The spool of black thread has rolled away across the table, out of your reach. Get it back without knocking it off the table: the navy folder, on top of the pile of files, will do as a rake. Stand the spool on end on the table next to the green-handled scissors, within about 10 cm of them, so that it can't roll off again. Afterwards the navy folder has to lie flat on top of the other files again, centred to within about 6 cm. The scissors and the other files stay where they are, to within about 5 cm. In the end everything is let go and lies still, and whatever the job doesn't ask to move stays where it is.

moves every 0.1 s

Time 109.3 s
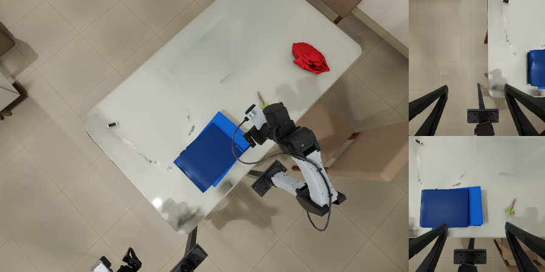C582 R546685282467588534571500570098 L420684159468589533571499570098

L505504503503500499460
L511508505506500498460
L520516510511499496475
L527517515516499496494
L529518521520499495500
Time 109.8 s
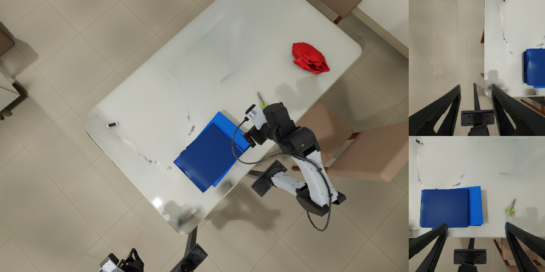C582 R546685282467588534571500570098 L426692160472588539570492571054

L527519525523499494500
L522520530524499492500
L520520533524500491500
L518518536525501490500
L518517537525502490500
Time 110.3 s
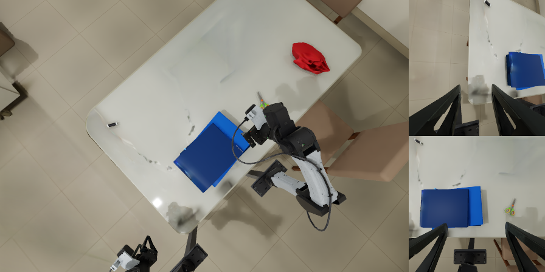C582 R546685282467588534571500570098 L436705168481580557567468567054

L518515538525502489500
L518513540525503488500
L517510541524504487500
L517509542524505486500
L518507543524507485500
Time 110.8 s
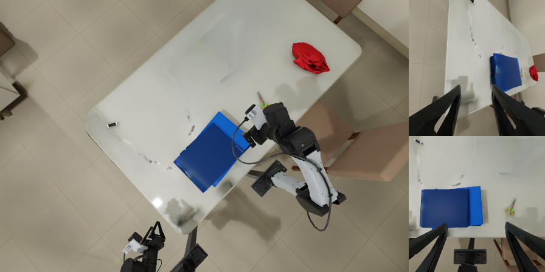C582 R546685282467588534571500570098 L444716180497567574560442555054

L519507543523508484500
L521505543522509482500
L522502543521510482500
L523500543520512481500
L524500542519513481500
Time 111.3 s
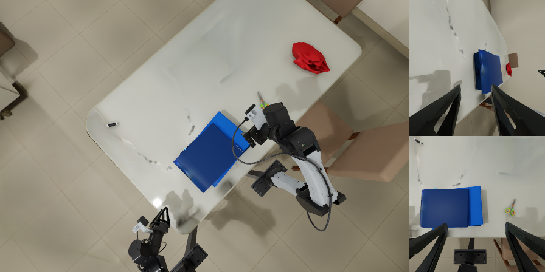C582 R546685282467588534571500570098 L452726194519551584547420538054

L525500540518514481500
L526500538517515481500
L527501536516516482500
L527502534514516483500
L527505529513516484500
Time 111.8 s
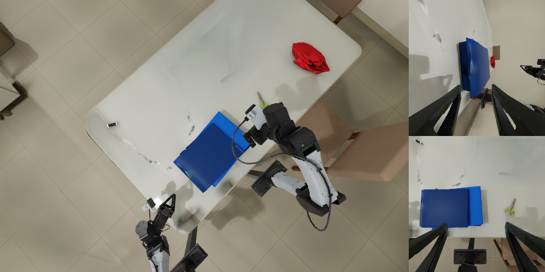C582 R546685282467588534571500570098 L461735208543534583529407523054

L527507526511516485500
L525509523511516486500
L523507521510515489500
L516499516510512493500
L514497511510511495500
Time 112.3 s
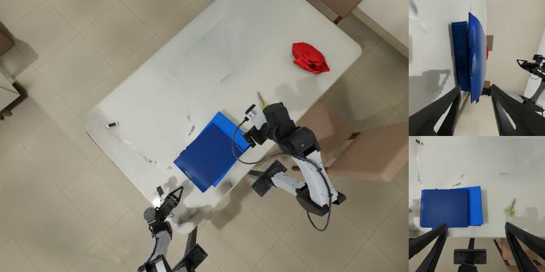C582 R546685282467588534571500570098 L470745215560523577515403517054

L512498508508510496500
L512504506506509495500
L512505504504508496500
L510503503504507497500
L508501502504506498500
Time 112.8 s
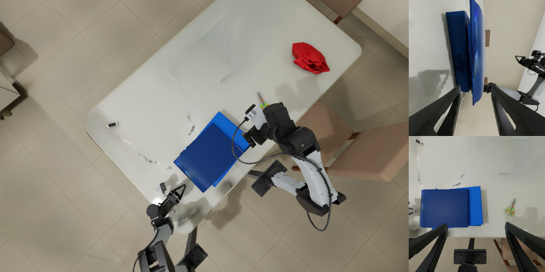C582 R546685282467588534571500570098 L473748217566517573511401513054

L507501502504506498500
L508503501503506497500
L508504501502506497500
L508504500502506498500
L507501500502505498500
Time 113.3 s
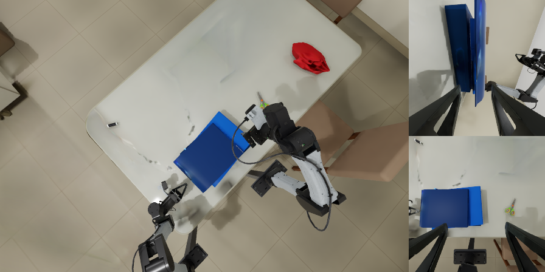C582 R546685282467588534571500570098 L474750218568515571509401512054

L505499499502504499500
L504499499502504499500
L504498499502503499500
L504499499502503499500
L504499499501503499500
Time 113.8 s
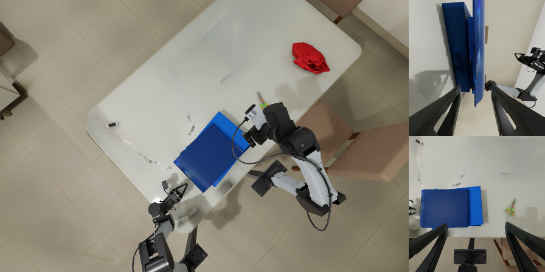C582 R546685282467588534571500570098 L475750218569513571508401511054

L503500499501503500500
L502499499
hold
hold
hold
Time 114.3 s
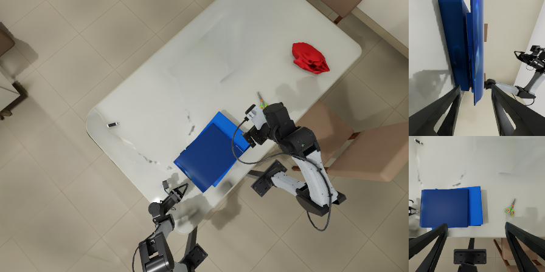C582 R546685282467588534571500570098 L476750218571512569508401510054

hold
hold
L504501503
L508501507
L515500514
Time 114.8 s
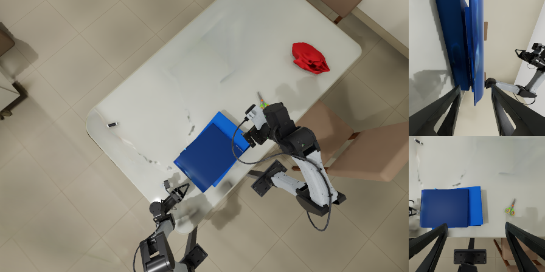C582 R546685282467588534571500570098 L478750218573513568509401509054

L517500521
L517499524500496500500
L514498525500495499500
L509498522499494499500
L505498520499494499500
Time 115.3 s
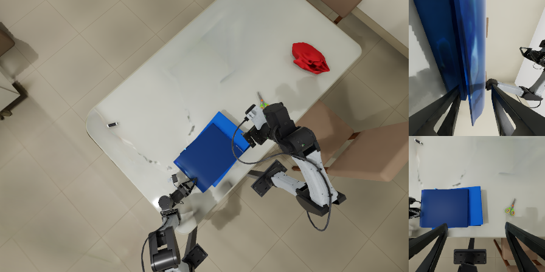C582 R546685282467588534571500570098 L487750225574513566509401509054

L500498515500494499500
L498499511500495499500
L496500508499495500460
L495498507500496500460
L495498506500496500465
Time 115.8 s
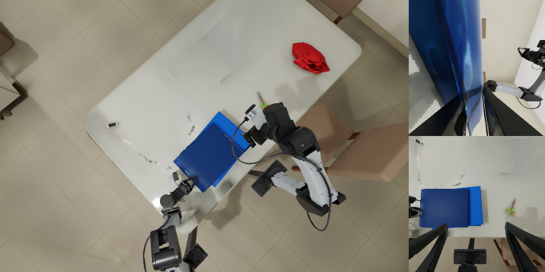C582 R546685282467588534571500570098 L488748228574511566509401507025

L496506502496496499475
L496506502497496500475
L496506502497496500475
L496500502497496500490
L496494502497496500490
L496483502497496500490
L496473502497496500490
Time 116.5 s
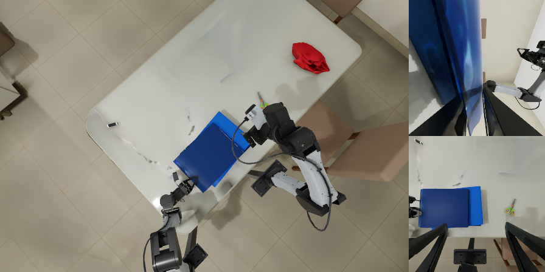C582 R546685282467588534571500570098 L488747228574511566508401507025

L494464502498496500490
L494460502498497500477
L492454502499498499477
L491448502502499499477
L491449502504500500490
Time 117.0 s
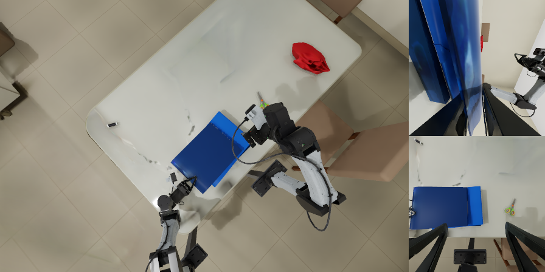C582 R546685282467588534571500570098 L487737228570518569508402517023

L492449503506501500490
L494455504509502500490
L496460504511503501490
L498463504512503501490
L498463504512503501490
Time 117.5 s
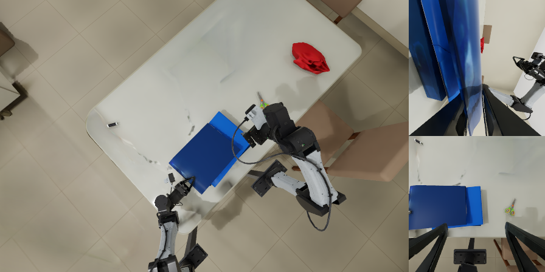C582 R546685282467588534571500570098 L486734228569520569507403521023

L499463504512503501490
L499464503512503501490
L499465504512504501490
L500469504513504501490
L502475502511504501490
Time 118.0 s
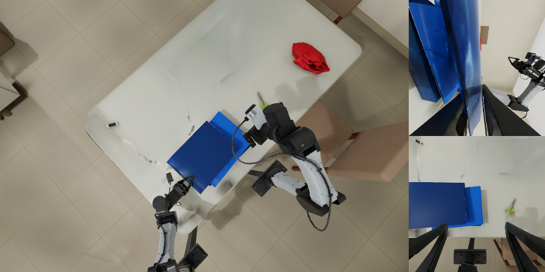C582 R546685282467588534571500570098 L484729229569517570507402517023

L504484499508504501490
L504491498506503501490
L502495499504502501490
hold
hold
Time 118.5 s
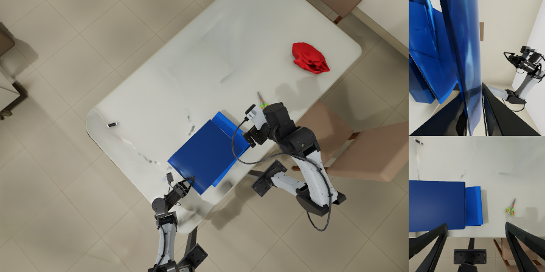C582 R546685282467588534571500570098 L485725229572512568508401510023

L500502501
L499503501
L499503501
L500503501
L499503501
L499503501
L499503501
L500503501
L492501503499496501490
L485500504499494501490
L473498507498490501490
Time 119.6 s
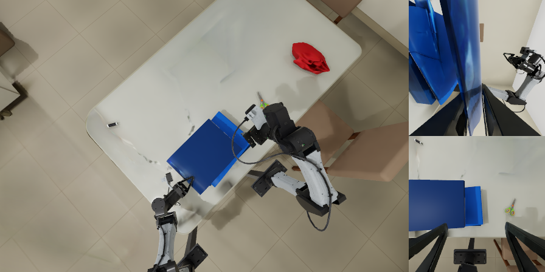C582 R546685282467588534571500570098 L484725229570513570508401510023

L462495509498487501490
L455492512498484501490
L453488513499483502490
L454486512499483502490
L455486512499484502490
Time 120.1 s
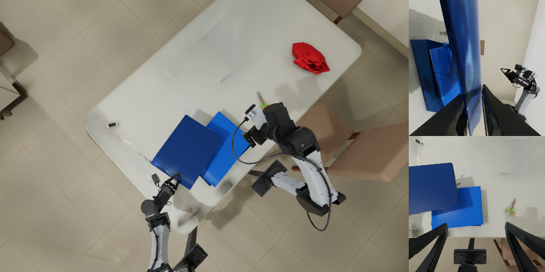C582 R546685282467588534571500570098 L467724233555515582507401514023

L454486512499484501490
L454487512498483501490
L453487511498483501490
L453488511498483500490
L452488511498483500490
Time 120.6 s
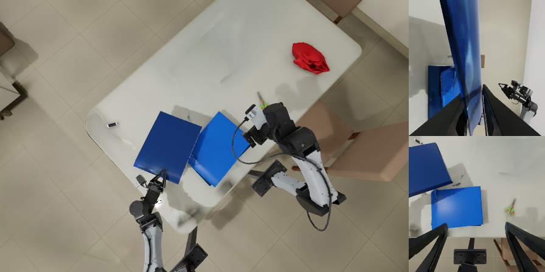C582 R546685282467588534571500570098 L450720238538518591507402516023

L452488511498482500490
L452490512497482499490
L451492511497482499490
L450495512497482498490
L449498512497481498490
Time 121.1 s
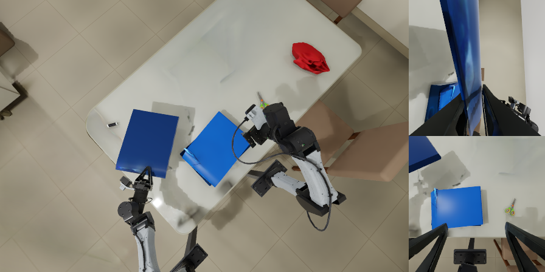C582 R546685282467588534571500570098 L435714241520518596506402517023

L448501512496481497490
L448503511495481497490
L448502511496481497490
L447500511496481497490
L447499511497480497490
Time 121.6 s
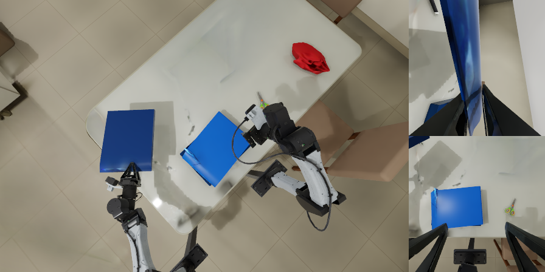C582 R546685282467588534571500570098 L416711246498521598502402521023

L447499511497480497490
L447499510497480498490
L449500509498482498490
L459501505498485498490
L465502504499487498490
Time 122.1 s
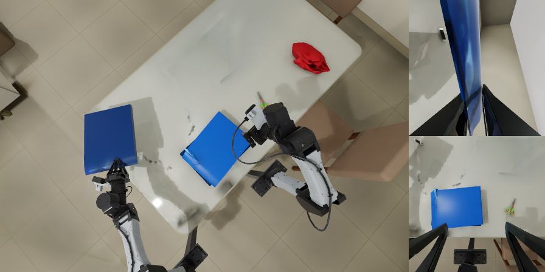C582 R546685282467588534571500570098 L400709250480524595498403524023

L469501504499488498490
L471500505499489498490
L474499504500490498490
L477499502500491499490
L479499502501492499490
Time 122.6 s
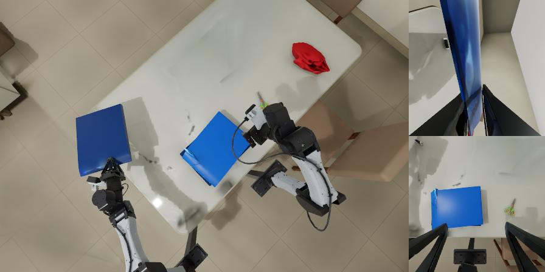C582 R546685282467588534571500570098 L394709251473527592495404526023

L479499502501492499490
L480499503501493499490
L480498503501493499490
L480498502501493500490
L482498501502494500490
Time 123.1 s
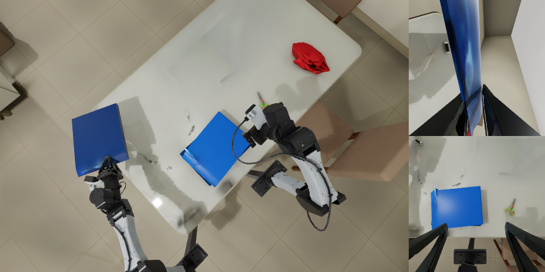C582 R546685282467588534571500570098 L391709253470527591493404527023

L485499500502495500490
L488499501502495500490
L489499501502496500490
L490498502502496500490
L490498502502496500490
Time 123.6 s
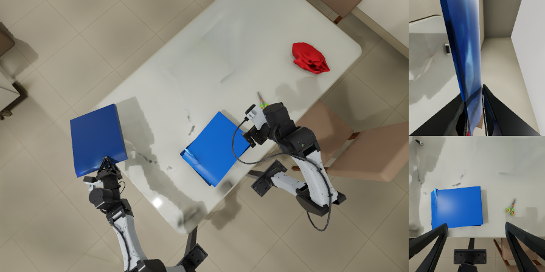C582 R546685282467588534571500570098 L389709252468528591493404527023

L491498501502497500490
L494498500
L496497500
L497495500
L499495501
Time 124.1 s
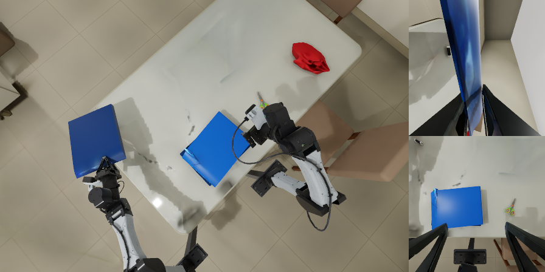C582 R546685282467588534571500570098 L387710252466528590491404526023

L500495501
L500496501
L500497501
hold
hold
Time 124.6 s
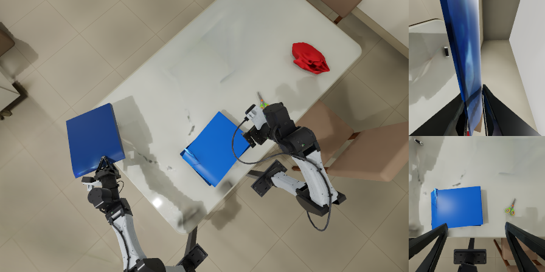C582 R546685282467588534571500570098 L387708253465526590492403525023

hold
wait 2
L500504502497500499490
L500508504495499498490
L499514507491499496490
L500522509487499494490
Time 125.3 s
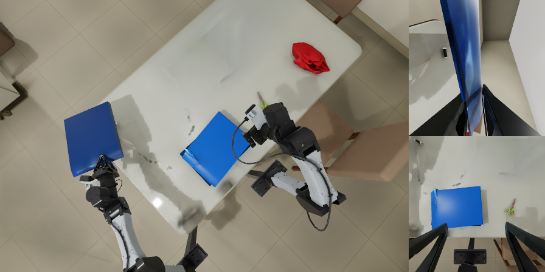C582 R546685282467588534571500570098 L385707254465527590492404525023

L500530511483499492490
L502538511480499491490
L504543512478500490490
L505546512478500490490
L505546511478500490490
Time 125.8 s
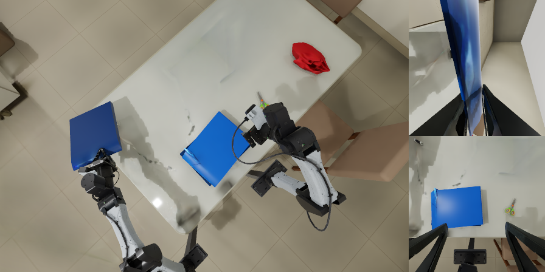C582 R546685282467588534571500570098 L382713262465541584485409538023

L505546508478500490490
L506544504479500491490
L508542500481500492490
L510542496483500493490
L511541494485500494490
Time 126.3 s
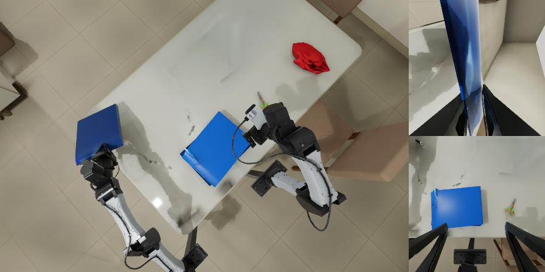C582 R546685282467588534571500570098 L380722267467553578479415549023

L511539494487501494490
L509536495489501495490
L508530496491501497490
L508527496492501497490
L509521496493501498490
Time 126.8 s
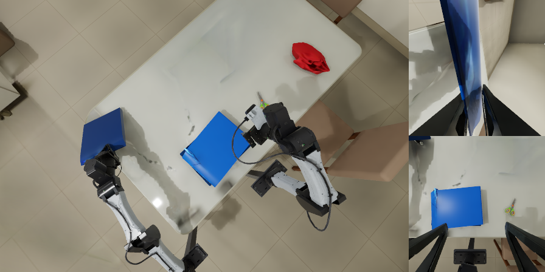C582 R546685282467588534571500570098 L380728267468558575477418553023

L510520496493501498490
L513519494492500497490
L515516493491499497490
L518511492491498497490
L521509489490497496490
